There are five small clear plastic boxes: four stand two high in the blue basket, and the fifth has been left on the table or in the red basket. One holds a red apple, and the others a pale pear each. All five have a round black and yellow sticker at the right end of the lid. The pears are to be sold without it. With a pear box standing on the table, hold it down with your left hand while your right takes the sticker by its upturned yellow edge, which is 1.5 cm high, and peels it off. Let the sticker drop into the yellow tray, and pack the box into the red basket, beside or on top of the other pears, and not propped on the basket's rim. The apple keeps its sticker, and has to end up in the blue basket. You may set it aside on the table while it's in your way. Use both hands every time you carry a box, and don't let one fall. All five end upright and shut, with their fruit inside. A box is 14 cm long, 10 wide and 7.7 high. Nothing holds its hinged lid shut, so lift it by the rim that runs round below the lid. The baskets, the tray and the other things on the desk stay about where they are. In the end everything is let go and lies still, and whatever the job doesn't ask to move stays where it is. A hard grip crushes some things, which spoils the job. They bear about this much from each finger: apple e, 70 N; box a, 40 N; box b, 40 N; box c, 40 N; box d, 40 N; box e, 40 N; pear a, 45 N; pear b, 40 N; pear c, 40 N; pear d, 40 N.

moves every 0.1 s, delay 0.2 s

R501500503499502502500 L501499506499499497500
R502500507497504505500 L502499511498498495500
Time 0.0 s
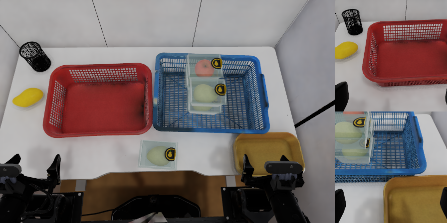C567 R574668288504553585600497497100 L419664288501548587600500499100

R504501515495509509495 L505499523496496490500
R506501522493512512495 L507499532494494486500
R507500527493515514492 L508501539493492482500
R508501529493517515492 L509502542493491481500
R508503531493518515492 L511504542494491480495
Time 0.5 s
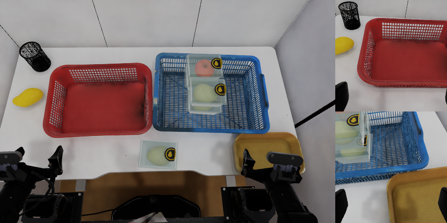C567 R575670292505560580599508488095 L420665295502554584599490504100

R508505532493518514493 L513506541494491481495
R502508533493515514492 L519508538494494482495
R494510533493512514493 L525510535493497483500
R483512531493507512492 L532510528493501486500
R477512528493503509493 L537511523494505488500
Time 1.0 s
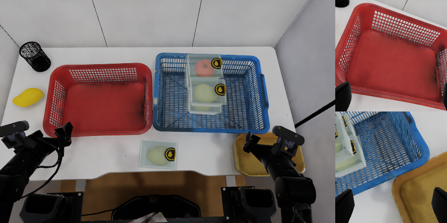C567 R576674303508573568590524464081 L425669311510562577593466516094

R480509521495501506495 L531507516496505490500
R475508517496497505493 L533507511496506492495
R468510515496494505494 L538508507496508492495
R464510514496492505500 L540509505495509492500
R461511511496491504494 L539509503496509493500
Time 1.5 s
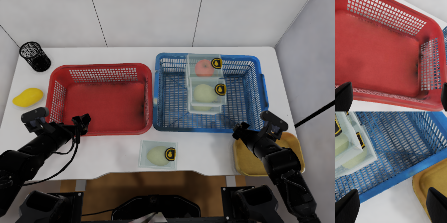C567 R567680311500581559586530458069 L438675318524567570588455514089

R459511507496490504495 L539510500495509494500
R457511505496489503500 L540510498495509494500
R468508504498492502500 L530507499496506495500
R468508501498492502495 L530507497496505495500
R465510498497491502495 L533508494496506495500
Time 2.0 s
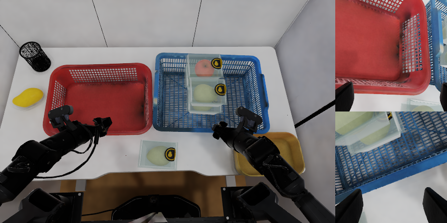C567 R551685313488585551589533467063 L453680317537570561586449506088

R460513495496489502495 L537510492495507495500
R468509497497492501500 L529507494496506496500
R468510494497492501493 L528508492496506497495
R466511490497492501494 L531510489496506497495
R461514487496490501500 L535510487495507496500
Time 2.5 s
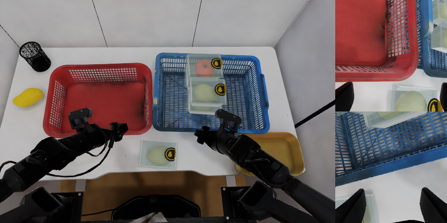C567 R538690310480588544592532476055 L465685314546573551584446502087

R470510491498493501500 L526507491496505496500
R473509490498493500495 L524507491497505498500
R474509489498493500495 L524507490497505498500
R475509489498493500500 L524507489497504498500
R478508491499494500500 L521506491498504498500
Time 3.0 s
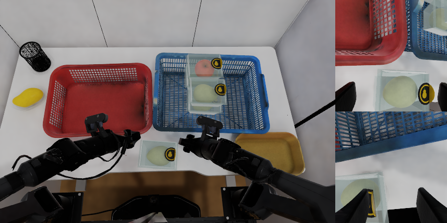C567 R525696303476591535594531485047 L477690308552575541582443499084

R481507493499495500500 L518505493498503498500
R486505496500496500500 L512503497499503498500
R488504497500497500500 L511501497
R490503496 L510501497
R490503496500497500500 L510502496499501499500
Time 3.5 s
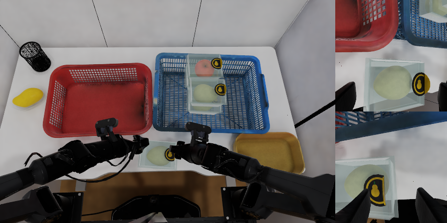C567 R520699300475592531595530489047 L482692305555575536582442496084

R490503496500497500500 L509502497
R490503497500497500500 L509502497500502499500
R490503496500497500500 L509502497499502499500
R491503498 L508501498
R493502499 L506500499
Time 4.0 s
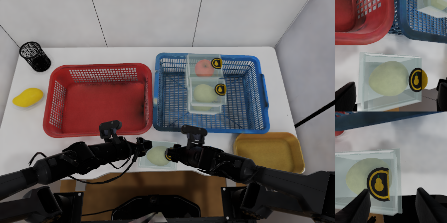C567 R517700298474592529595529491047 L485693303556575535581442496084

R495501501 L505500500
R496500501 L504500500
R496500502 L504499500
R496500502 L504499501
R497500501 L503499501
L502500501
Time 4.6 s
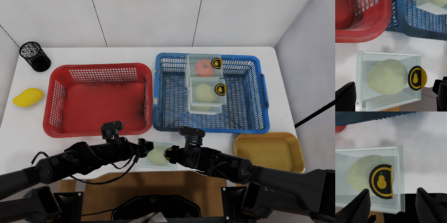C567 R516700297474592529595529492047 L486694303556576533581442496084

hold
hold
hold
hold
R499504502500500501491 L500507500
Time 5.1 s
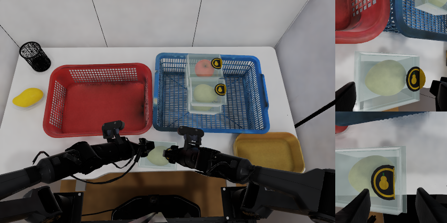C567 R515700297474592529595530493047 L487694303557575533581441495084

R498508503500500501491 L501514500501500500500
R498514505500500501481 L501528500
R500521505499501500485 L499539498501499500500
R502520505499501500493 L498536498
R502517503 L501536499500500500495
R502514501 L505538499498502499495
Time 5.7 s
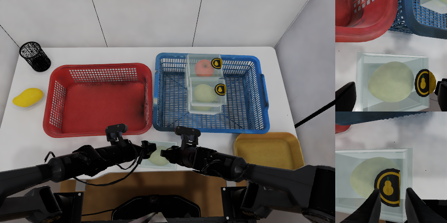C567 R513704298471591529595532494025 L488702303557575535581441495084

R503511501 L508533497498502499494
R504508500 L508525496
R505505500499501499492 L504516498
R506505499499501498492 L500513498
R506505499499501498478 L498508498
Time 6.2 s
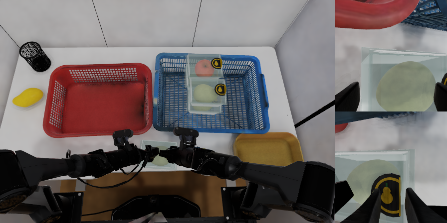C567 R512708299470591529594533494022 L492715303558574534580440495076

R506505499499501498482 L496505498
R504503500500501499495 L495505497
R502501500 L495505497
R503498500 L495504497
R503496500 L495504497
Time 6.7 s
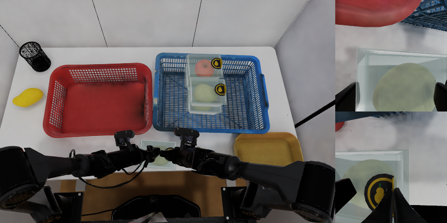C567 R513709299472591529595532493001 L492716304558573535579439494076

R504489500 L495504497
R506484499 L495504497
R505480500 L496504497
R503484500 L496504498
R502486500 L496504498
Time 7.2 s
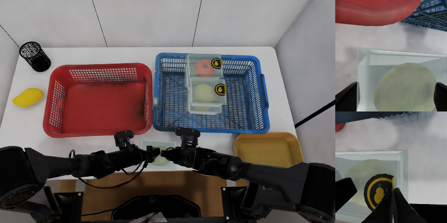C567 R514707299472591529595531494000 L492716303559573535579439494076

R500486500 L497503498
R500485501 L497503498
R500484501 L497503498
R501484501 L497503498
R501485500 L498502499
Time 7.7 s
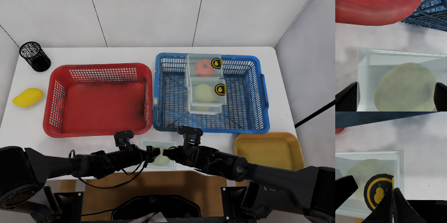C567 R515703299473592529595530494000 L492716303559573535579439494076

R500488500 L498502499
R499491500 L498502499
R499492500
R498492500
R498493500
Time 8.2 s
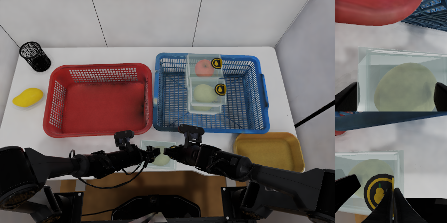C567 R516701299473592529595530494001 L492716303559573535579439494076

R498493500
R499494500
R499496500
R500499500
hold
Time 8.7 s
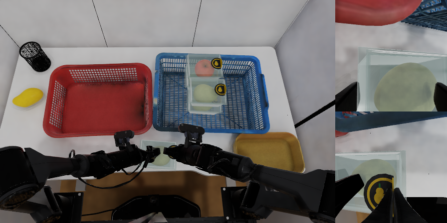C567 R515699299472592529595531493001 L492716303559573535579439494076

hold
R509500501499499499506
R519500501
R532501501498498497500
R541504499496498496500
R543505499496497496500
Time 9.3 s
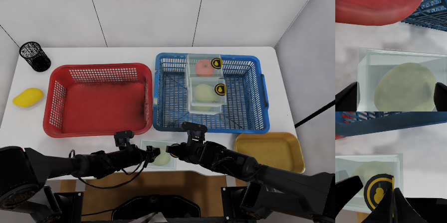C567 R518698300472591529595531494001 L492716303559573535579439494076

R544505498496496496500
R544505498496496496500
R545505498496496496500
R532505497496497497500
R531506497496496497500
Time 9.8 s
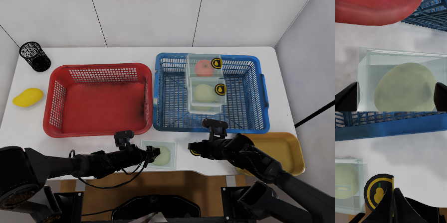C567 R536698302475594525596527494001 L492716303559573535579439494076

R535506498496497497500
R542507498496496496500
R531506497496496497500
R531508497496496498500
R535509498496497498500
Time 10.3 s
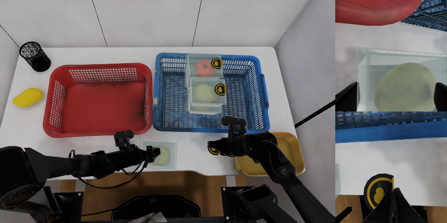C567 R553699303479596519597522497001 L492716303559573535579439494076

R540511498496496497500
R530510497496496498500
R529511497495496498500
R533512498495497498500
R539513500495497498500
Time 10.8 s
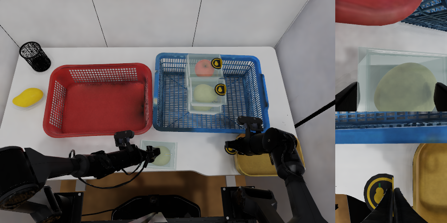C567 R566700303482597518598519499001 L492716303559573535579439494076

R530510501496497499500
R530512501496497499500
R534514501496497498500
R539515502496497497500
R541516502496497497500
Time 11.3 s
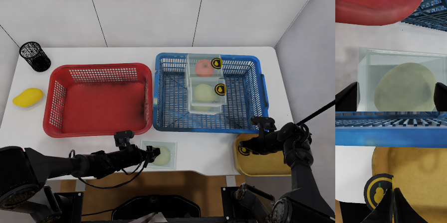C567 R579705304483598511598517501001 L492716303559573535579439494076

R542517502496497496500
R530514501497497497500
R517510501499498497500
R507507500499499498538
R504507500499499499538
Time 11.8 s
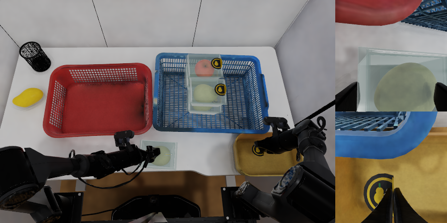C567 R593710305485599507599515503001 L492716303559573535579439494076

R497503499499500500527 L500499500
R490499498500500500509 L500498500
R476495497501501501507 L500495500
R464493496502502501505 L500493500
R456493495503503502500 L501491501
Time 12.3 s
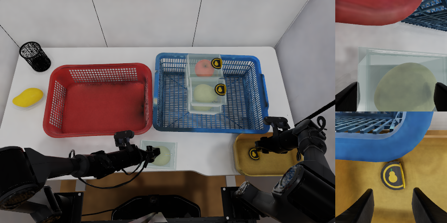C567 R593709305486599508599514504041 L492716303559573535579439495076

R467496495501503503500 L503492502
R467498495501503504505 L505492503
R463497495502503504505 L506492503
R455497495503504504500 L506492503
R465498495502504503500 L506492503
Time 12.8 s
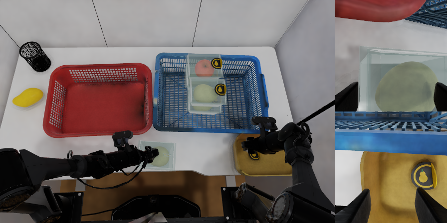C567 R579706304485598513599514503047 L491716302557575533581441496076

R465500496503505504505 L506492502
R462500497504505505505 L507493503
R457500497506505506500 L507493503
R468500499505505505500 L507494503502501497500
R468501499505505506505 L508494503
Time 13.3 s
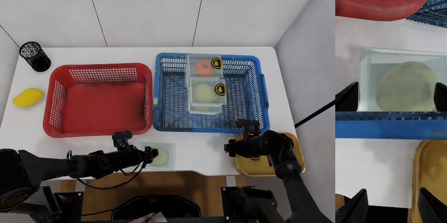C567 R561704302480596519598520502053 L490716302556576533581442496076

R463501499506505507505 L507495502
R457501499507506509500 L507496502
R456502499507507511500 L506496502
R457503500508507512500 L506496503
R461503500508506512500 L505496504
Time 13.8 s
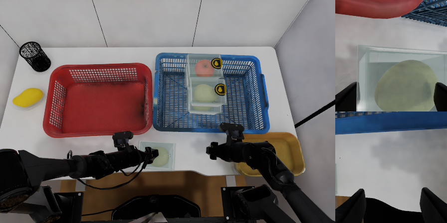C567 R547704301472592526596529499057 L491716302556576533581442495076

R460504500507506515507 L505496504
R458504500506505518507 L504497503
R467504500504503515500 L504497503
R467506500503503515500 L503497503
R464509499502502517500 L503497503
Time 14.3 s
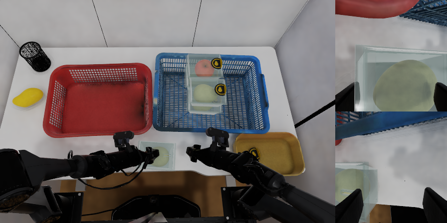C567 R528704300455581538586550496063 L491716302557576533581442494076

R461515499500501517500 L502497502
R461519499498500516500 L502498502
R463520498498497511500 L501500502
R467521497498496506500 L501502501
R475515498499497503496 L500504501
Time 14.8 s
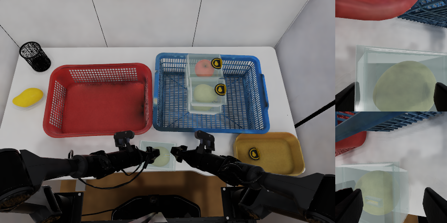C567 R516710301443572539576564493063 L492715302557575533580441494076

R480509500 L499505500
R487504500 L498504500
R492502500 L497503499
R496502499 L498503499
R497502498 L498503499
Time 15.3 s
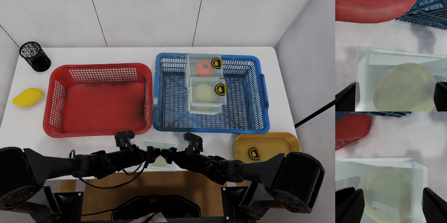C567 R508714300439571536574567494060 L493716303559574534580440494076

R498501498500499500495 L500502498499499502495
R498501498501499500495 L502501498499499502495
R499501498500499500492 L502501498499500501492
R498500498500499500495 L502501498499500501495
R498500498500499500495 L503500498499500501495
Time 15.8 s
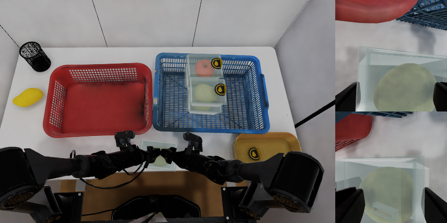C567 R508714300440571537574567494059 L493716303558574535580440494074

R498499498500499500506 L503499498499500501506
R499490498 L502491498
R499482498 L502482498
R500477498 L501477498
R500474501501500502506 L501474498500501499506
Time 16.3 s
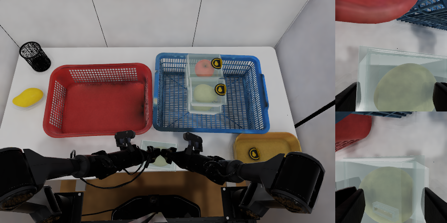C567 R508714300440572536575566493057 L492715303557575534581441495072

R498479503502500503500 L501481498
R498485504502500503500 L502488499500501499506
R497488504502500503506 L503492500
R496489504502500503500 L503493500501501498506
R496490504502500503500 L503492501
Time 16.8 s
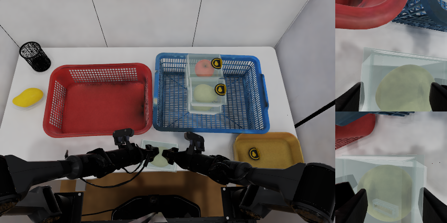C567 R509710299441573535576565493053 L492710302556576533581442496066

R496490505502500503500 L504491501502501498506
R496491504502500503500 L504492501
R496492504502500502500 L504493501
R496494504 L504495501501501498506
R496495503 L504496500
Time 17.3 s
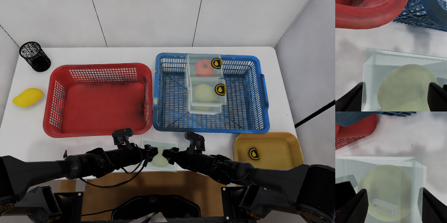C567 R509708299440573535576565494052 L491710302556576533581442496062

R497495503 L504497500
R497496503 L504497500
R497496502 L504497500
R496496502 L504497500
R497496502 L504498500
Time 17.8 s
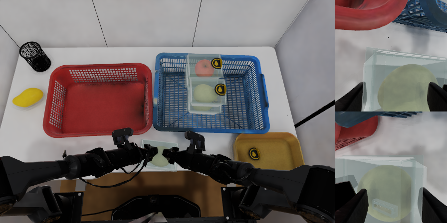C567 R509708299441573535576565494052 L491709302556576533581442497062

R497496502 L504498500
R497497502 L504497500
R497497502 L503497500
R497497502 L503498500
R497497502 L503498500
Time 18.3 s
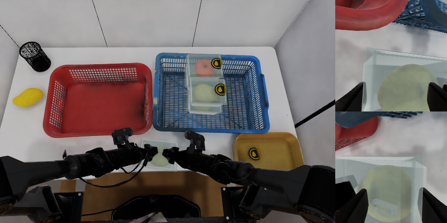C567 R509708299441573535576565494052 L491709302556576533581442497062

R497497502 L503498500
R497497502 L503498500
R494488502 L500489500
R491479502 L497480500
R486463503500500502500 L491464501
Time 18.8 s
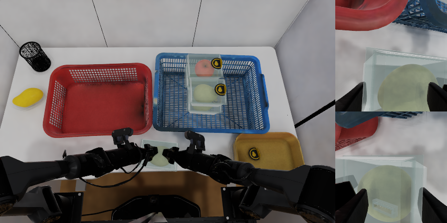C567 R509708299441573535576565494052 L491709303556576533581441497062

R481451503499499502500 L486452502
R475449509 L480451507501502500500
R472452514500501501500 L477454512
R470463520 L475465517499500500500
R468473523501500501500 L474475519
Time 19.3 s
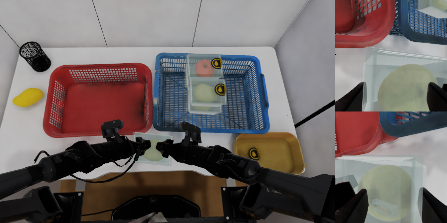C567 R503692302440572534575565495052 L485693305556575535581441496061

R472484520 L477487515497500500500
R472492522499498501500 L478495517496500500500
R470498525 L477501519495499499500
R468500528498498501500 L475503522495499499500
R469505529498498500500 L476508523494500499506
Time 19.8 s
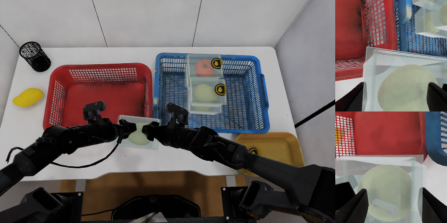C567 R491681312439571536575566497052 L473682316555574539581442495061

R471509529498498500500 L478512523493501499500
R471512528497498500500 L479515522492501499500
R480511516497498499500 L487514511492501498500
R481513516497498499500 L489517510492502497500
R479517519496498499500 L487520513492502497500
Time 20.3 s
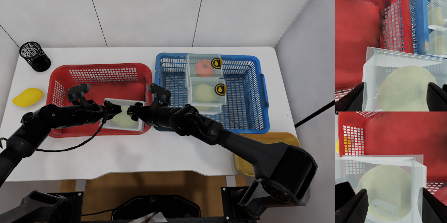C567 R479681327437569536574567500052 L461682330553573543582443497060

R476519524496497499500 L484523519492501497500
R483516514496498499500 L491519509492502497500
R484518513496498499500 L492521510492502497500
R483522516496498498500 L491525513492502496500
R480525522496497498500 L488529518492502496500
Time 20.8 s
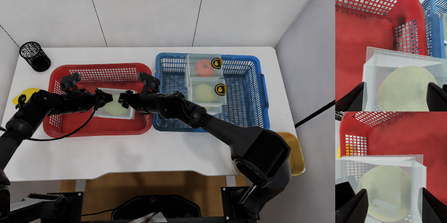C567 R471685339436568535574568501052 L453685342551574544583444498060

R485521513495497498500 L494524509492502496500
R486522512495497499500 L494525509493502496500
R485524515496497499500 L493527512493502496500
R482528521496497499500 L491531518494502496500
R487522513496497498500 L495525510494502496500
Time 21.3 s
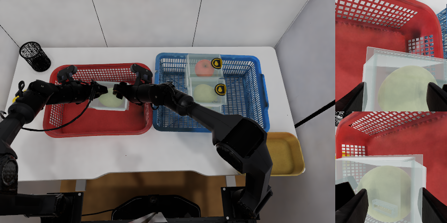C567 R465691349436569534574568502052 L446692352550574544583444501060

R487522513496497498500 L495525510494502496500
R486524516496497498500 L494527513494502496500
R483527521496497498500 L491530518494502496500
R488523512496497498500 L496526509494503495500
R489524511496497498500 L496527508494502495500
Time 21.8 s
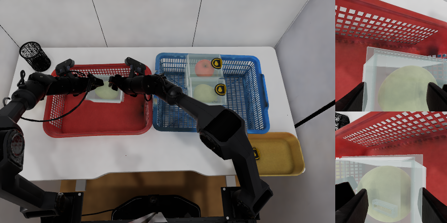C567 R458699361435569533573568503052 L440699363549575545583444503060

R489527513496496498500 L494530510494502495500
R490525512496496498500 L494529508494502495500
R495527505496496498500 L497530501494501495500
R499528500496495497500 L499531496495501495500
R503523497497495497500 L499526492495501495500
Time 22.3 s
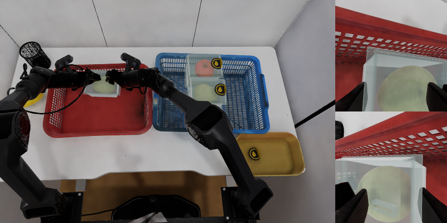C567 R453707371434568532573568503052 L435708372548575545583444504060

R505518495497495498500 L499520490495501496500
R506511493497495498500 L498513489496501496500
R506507493497495498500 L497509489496500496500
R507507492497496497514 L496509488496500496514
R508507492496497497500 L495509488495500496508
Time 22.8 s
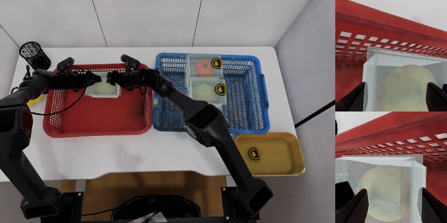C567 R453712373433568530573568506052 L434713374549575545582443505059

R512506490495498498508 L493508487494500496512
R515509489494499497500 L491506487494501495509
R520509487493501497507 L487502486494502495512
R523508487493502497507 L486498485494504495507
R521493487494502497500 L493484484494504495500
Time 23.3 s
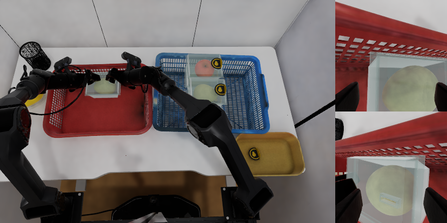C567 R454708373433567531572568509066 L431712374548575546583444504079

R518479488494501497500 L501471483493503494500
R525471486494501497500 L520467481493502494500
R535471482493500496500 L536471480493502494500
R542481481493500495500 L546484478492502494500
R544492481492500494500 L549493478492503494500
